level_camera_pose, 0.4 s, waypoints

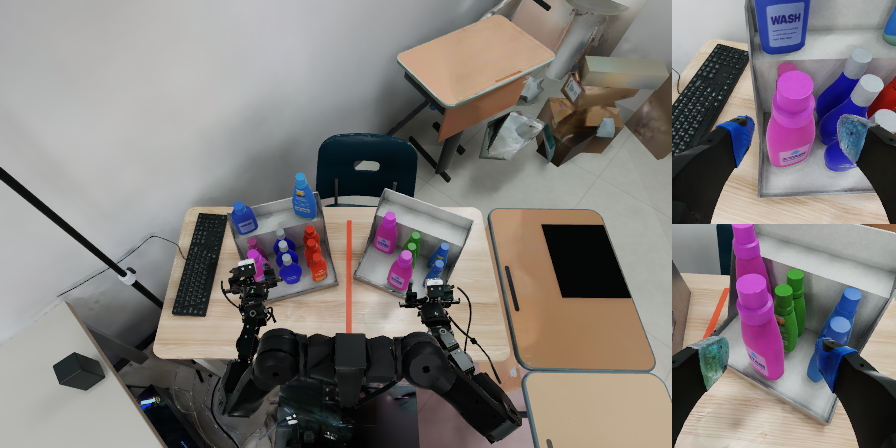R 237 1069 435, -6 35 94, 100 0 6, 59. L -268 1077 487, -21 42 88, 97 0 23, 60. Camera 1345, -1 86 51, 100 2 0
R559767359494535594600500506059 L433769372479542588597500523060

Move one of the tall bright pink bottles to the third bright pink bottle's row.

R559767359494535594600500506061 L430775383479542588597500523060
